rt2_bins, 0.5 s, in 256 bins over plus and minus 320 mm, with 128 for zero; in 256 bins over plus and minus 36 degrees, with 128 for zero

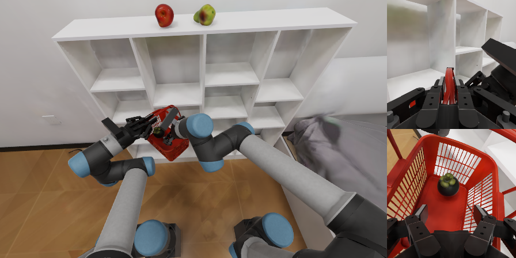R 386 167 682, 51 45 -73, 81 -53 24, 70. L 376 229 785, 70 -71 -4, -71 -70 0, 15. Camera -63 66 1252, 63 -1 -78, -5 -100 -3

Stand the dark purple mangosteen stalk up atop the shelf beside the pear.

0 141 142 103 146 140 109 45 128 128 128 128 128 128 255
